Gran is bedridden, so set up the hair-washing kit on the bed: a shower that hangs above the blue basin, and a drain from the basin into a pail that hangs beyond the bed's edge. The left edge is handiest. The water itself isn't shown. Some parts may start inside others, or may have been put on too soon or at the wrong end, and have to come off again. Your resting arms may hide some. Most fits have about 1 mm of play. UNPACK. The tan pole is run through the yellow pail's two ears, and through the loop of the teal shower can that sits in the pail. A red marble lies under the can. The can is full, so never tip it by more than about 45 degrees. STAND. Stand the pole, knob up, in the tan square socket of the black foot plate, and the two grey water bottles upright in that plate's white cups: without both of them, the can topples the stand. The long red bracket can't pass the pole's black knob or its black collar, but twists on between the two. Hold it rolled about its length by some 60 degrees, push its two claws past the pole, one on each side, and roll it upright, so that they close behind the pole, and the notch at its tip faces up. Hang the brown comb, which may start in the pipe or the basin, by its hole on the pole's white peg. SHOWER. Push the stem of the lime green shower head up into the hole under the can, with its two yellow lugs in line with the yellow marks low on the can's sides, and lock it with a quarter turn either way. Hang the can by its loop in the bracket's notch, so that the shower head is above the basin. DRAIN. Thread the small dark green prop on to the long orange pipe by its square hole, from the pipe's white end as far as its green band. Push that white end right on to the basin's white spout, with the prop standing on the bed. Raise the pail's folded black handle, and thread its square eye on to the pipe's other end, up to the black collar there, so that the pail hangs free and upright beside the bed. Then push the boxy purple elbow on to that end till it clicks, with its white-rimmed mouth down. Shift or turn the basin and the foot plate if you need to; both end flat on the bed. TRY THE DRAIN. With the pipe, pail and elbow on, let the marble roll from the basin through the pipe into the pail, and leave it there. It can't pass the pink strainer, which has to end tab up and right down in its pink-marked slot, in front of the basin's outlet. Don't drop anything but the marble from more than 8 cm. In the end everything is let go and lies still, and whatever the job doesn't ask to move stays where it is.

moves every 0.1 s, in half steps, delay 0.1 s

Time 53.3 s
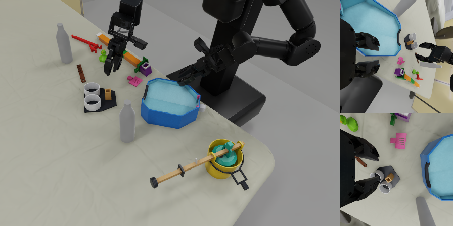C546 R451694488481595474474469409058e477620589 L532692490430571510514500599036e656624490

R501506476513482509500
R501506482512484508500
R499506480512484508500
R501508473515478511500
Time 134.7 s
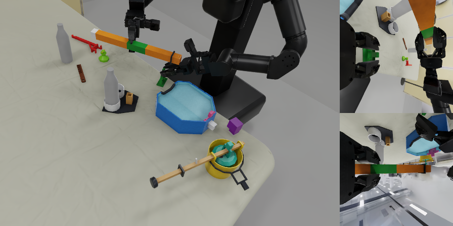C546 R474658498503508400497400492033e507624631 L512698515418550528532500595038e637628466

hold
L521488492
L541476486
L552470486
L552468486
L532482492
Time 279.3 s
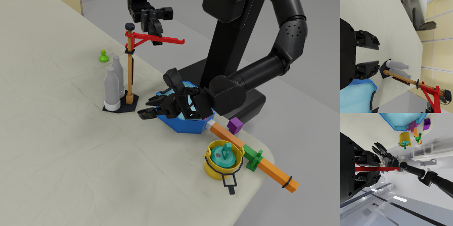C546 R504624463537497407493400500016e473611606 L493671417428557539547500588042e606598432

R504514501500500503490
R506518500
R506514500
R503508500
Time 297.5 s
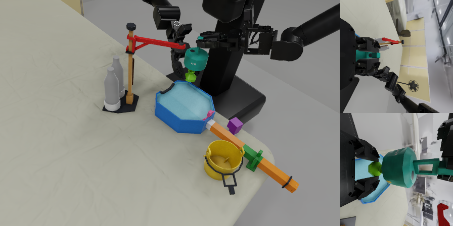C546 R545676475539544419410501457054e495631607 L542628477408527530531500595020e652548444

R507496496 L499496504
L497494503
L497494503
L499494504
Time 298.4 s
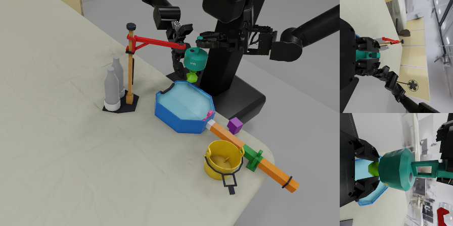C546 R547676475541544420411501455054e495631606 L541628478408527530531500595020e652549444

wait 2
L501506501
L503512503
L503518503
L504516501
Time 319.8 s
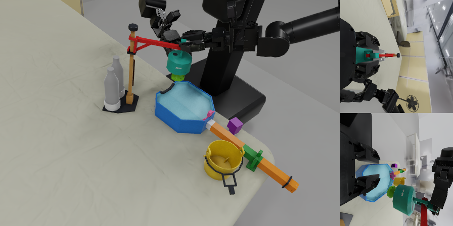C546 R538669492559544433425500434041e482616616 L522623462405528512513500599040e653558442

hold
hold
hold
L527490498
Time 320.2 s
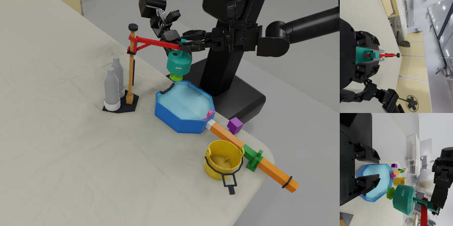C546 R538669492559544433425500434041e482616616 L522623462405528512513500599041e652557442

L554482493
L541496494
L535496495
L538486497
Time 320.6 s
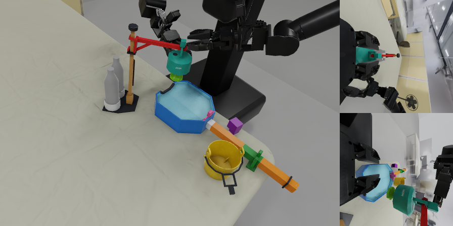C546 R538669492559544433425500434041e482616616 L529620461405527512513500599041e652548444

L538488495
L523496496
L518494498
L520490499
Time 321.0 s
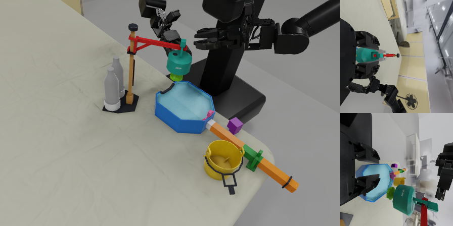C546 R538669492559544433425500434041e482616616 L535618460405527512513500599041e652540447

L520492497
L516494498
L514494497
L514494500
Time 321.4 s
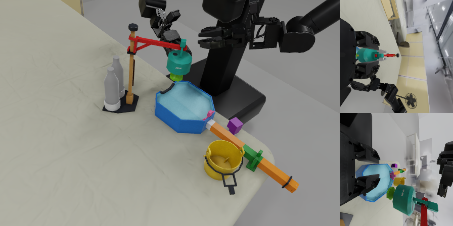C546 R538669492559544433425500434041e482616616 L539616460405527512513500599041e651536449

L514494500
L513496498
L507498498
hold
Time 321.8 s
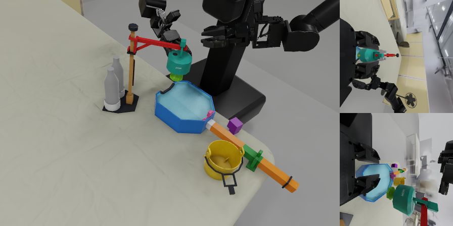C546 R538669492559544433425500434041e482616616 L541615460405527512513500599041e651534451

hold
hold
L512522481498496493492
L521544463497492486492
L527558454495490482494
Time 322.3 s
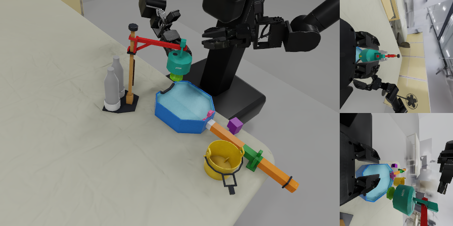C546 R538669492559544433425500434041e482616616 L542617457405530511511500599038e651533451

L528558455497490480500
L528556455497490480500
L527554454495490482500
L520540467498492487500
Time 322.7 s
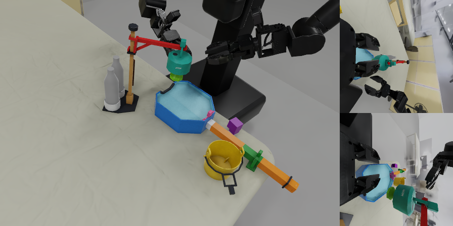C546 R538669492559544433425500434041e482616616 L548629448410543503504502600034e650533450

L520540467498494487500
L523550461498492484500
L525556455497490483500
L518536473497494489500
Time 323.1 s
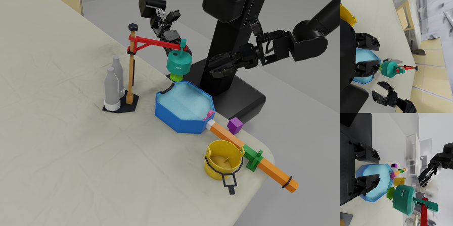C546 R538669492559544433425500434041e482616616 L553638440415552497499504600034e649533449

L518536473498494487500
L523548461498492484500
L527556454497492483500
L516536471498494490500
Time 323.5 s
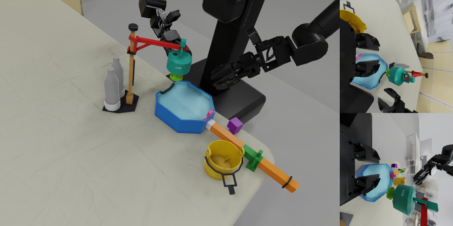C546 R538669492559544433425500434041e482616616 L557647433421560492494506600034e648535447

L516536471498494493500
L521548463498494490500
L528556455497494486500
L516536471498496490500
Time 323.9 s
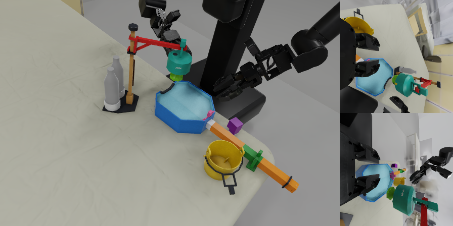C546 R538669492559544433425500434041e482616616 L562655426426566487491509599034e648539445

L516536471500496494500
L521546463500496494500
L528558455498496493500
L516538471
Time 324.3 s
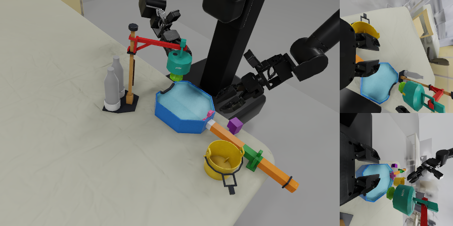C546 R538669492559544433425500434041e482616616 L566664419430570485489510599034e649545443

L518538473
L522546465
L527552460
L519540468
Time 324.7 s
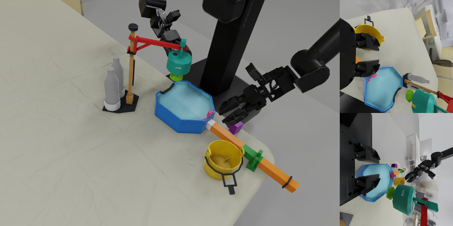C546 R538669492559544433425500434041e482616616 L570672412431570484488511599034e651553442

L515532473
L512528478
L512526481
L509522484
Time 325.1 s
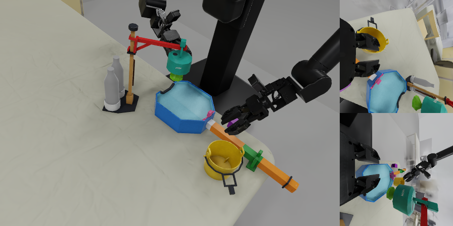C546 R538669492559544433425500434041e482616616 L573679407431570484488511599034e652560441

L507518487
L504514490
L505512491
L505514491
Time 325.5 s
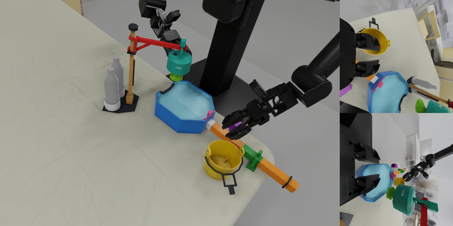C546 R538669492559544433425500434041e482616616 L574682404431570484488511599034e653564441

L505514491
L504512493
L504508496
L500504500
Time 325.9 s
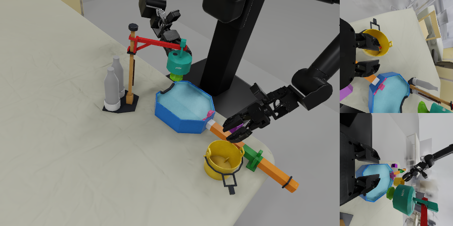C546 R538669492559544433425500434041e482616616 L575684402431570484488511599034e653566441

hold
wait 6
L493524499
L484542499501498499500
L484536499
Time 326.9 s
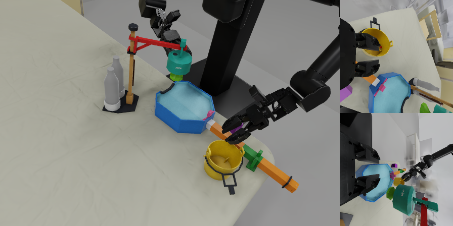C546 R538669492559544433425500434041e482616616 L575688402431571484488510599034e653570441

L484522493
L488522492
L490522496
L493516496
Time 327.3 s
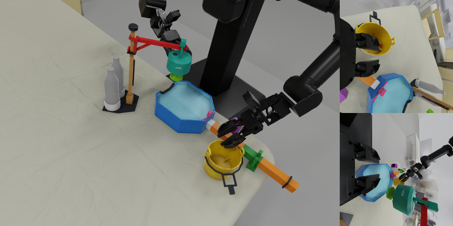C546 R538669492559544433425500434041e482616616 L572694402431571484487510599034e653577442

L494512497
L494512497
L496512496
L496512496
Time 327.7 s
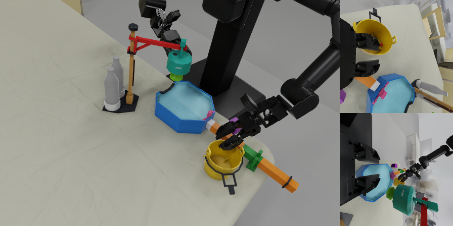C546 R538669492559544433425500434041e482616616 L572697402431571484487510599034e653581443

L496512496
L497506497
L497500497500500500466
L498498496500500500466
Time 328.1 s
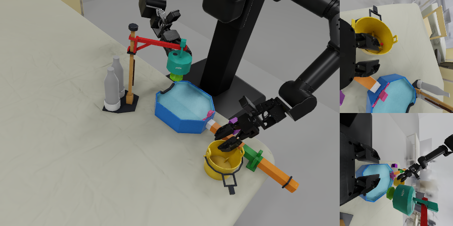C546 R538669492559544433425500434041e482616616 L571699402431571484487510599030e653584443

L497498497500500500475
L501502501500500500493
L501502501500500500494
L501502501500500500494
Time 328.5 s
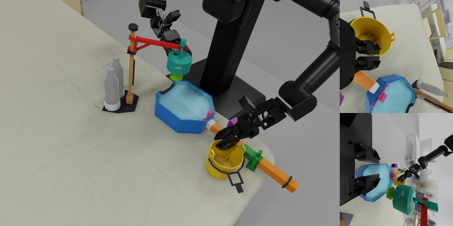C546 R538669492559544433425500434041e482616616 L571698401431571484487510599007e653584443

L501502501500500500494
hold
hold
hold
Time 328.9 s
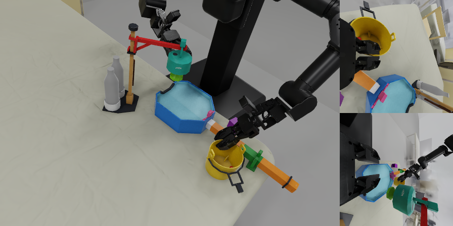C546 R538669492559544433425500434041e482616616 L571698401431571484487510599007e653584443

hold
hold
hold
hold
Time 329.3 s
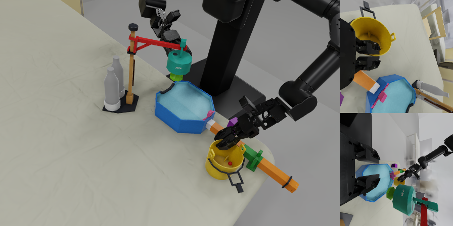C546 R538669492559544433425500434041e482616616 L571698401431571484487510599007e653584443

hold
hold
hold
hold
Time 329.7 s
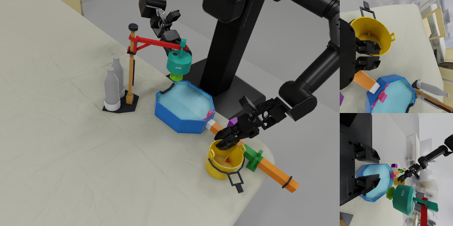C546 R538669492559544433425500434041e482616616 L571698401431571484487510599007e653583443

hold
L501480501
L501456501
L497442500496504496494
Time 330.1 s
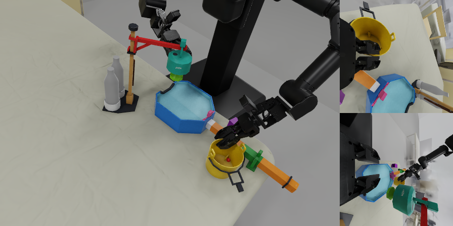C546 R538669492559544433425500434041e482616616 L571697402431571484487509599007e653581443

L493442502491506495494
L490450510484510491494
L488454513478514485494
L484458518477518484494
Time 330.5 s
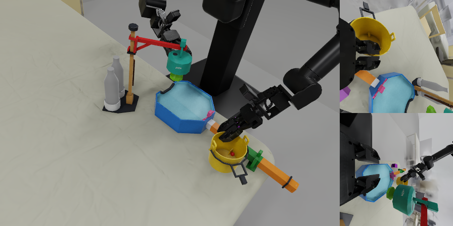C546 R538669492559544433425500434041e482616616 L572688404436575482493518598007e653569441

L481458515474518484494
L485468513478514485494
L485476513483512489494
L486480509484512491494
